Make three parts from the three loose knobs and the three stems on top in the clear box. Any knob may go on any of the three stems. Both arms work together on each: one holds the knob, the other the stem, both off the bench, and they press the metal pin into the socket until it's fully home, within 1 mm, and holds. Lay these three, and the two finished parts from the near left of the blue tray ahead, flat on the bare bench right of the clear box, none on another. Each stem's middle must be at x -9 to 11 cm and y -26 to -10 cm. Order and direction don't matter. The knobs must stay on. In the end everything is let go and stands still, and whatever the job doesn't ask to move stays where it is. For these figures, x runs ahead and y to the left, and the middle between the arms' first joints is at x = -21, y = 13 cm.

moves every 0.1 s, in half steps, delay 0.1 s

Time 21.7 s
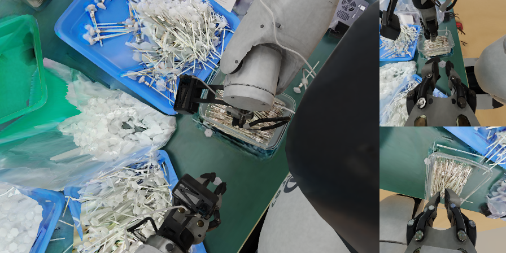C580 R520753303499600500521500598010e563651357 L509736268555539574581500441013e471680148

R498530501
R498542501e481512492
R503542500e478510491
R504534502
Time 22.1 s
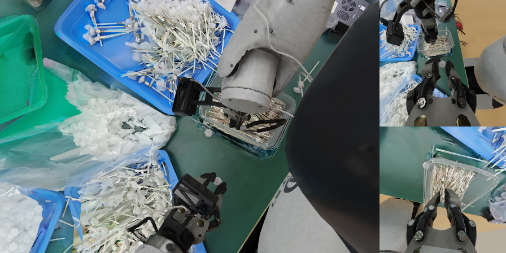C580 R519759303498600500521501598010e561653356 L509736268555539574580500441013e471680148

R503522500
R502514499
R500506500499500498490
R500504500499500498490e490492497
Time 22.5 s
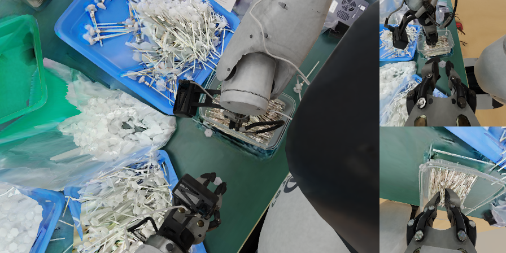C580 R520762303499600500521500598007e559655356 L509736268555539574580500441013e471680148

Re492492496
hold
hold
hold
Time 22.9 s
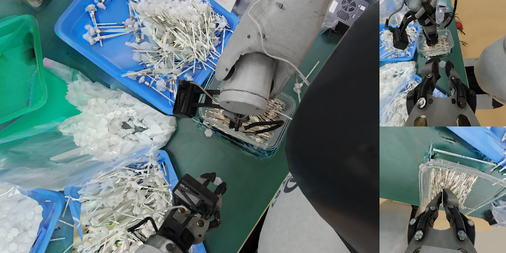C580 R520763303500600499521501598001e558654355 L509736268555539574580500441013e471680148

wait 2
R501494502
R501486502
R499464496501496504499
R497446492502490509499e503450500
R493444480502472519499e502440499
